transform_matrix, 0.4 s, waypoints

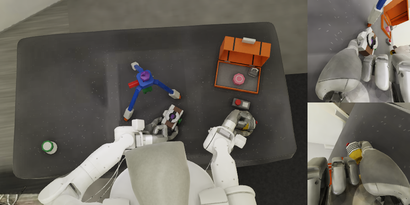R 318 -403 46, -7 -92 -38, -99 10 -7, 44, tips -52 -71 198, -48 -124 197, -23 -77 97, -4 -81 91, 15 -88 82. L 360 -59 27, 76 -56 -31, -59 -81 2, 59, tips -51 65 200, -50 137 199, -21 75 100, -1 76 94, 18 83 84. Camera 75 26 1538, 24 -2 -97, -10 -100 0
right matrix: -0.106 -0.992 -0.069 0.318 -0.368 0.104 -0.924 -0.403 0.924 -0.072 -0.376 0.046; gripper: 0.044; thumb: -0.052 -0.071 0.198; index: -0.048 -0.124 0.197; middle: -0.023 -0.077 0.097; ring: -0.004 -0.081 0.091; little: 0.015 -0.088 0.082
left matrix: 0.264 -0.589 0.764 0.360 -0.168 -0.808 -0.565 -0.059 0.950 0.021 -0.313 0.027; gripper: 0.059; thumb: -0.051 0.065 0.200; index: -0.050 0.137 0.199; middle: -0.021 0.075 0.100; ring: -0.001 0.076 0.094; little: 0.018 0.083 0.084

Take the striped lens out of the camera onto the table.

right matrix: -0.105 -0.992 -0.069 0.318 -0.369 0.104 -0.924 -0.403 0.923 -0.071 -0.377 0.039; gripper: 0.032
left matrix: 0.265 -0.589 0.764 0.360 -0.168 -0.808 -0.564 -0.060 0.949 0.021 -0.313 0.027; gripper: 0.043; thumb: -0.051 0.064 0.200; index: -0.050 0.136 0.200
